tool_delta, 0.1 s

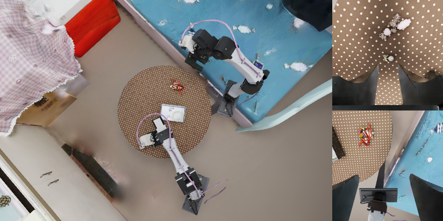R 146 1098 396, -45 88 16, 36 1 93, 87. L -48 1354 7, -38 92 -12, -33 -1 94, 34. Camera 1405, -1 99 12, 100 1 0

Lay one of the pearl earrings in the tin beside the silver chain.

R500500500 L498500504500500498501
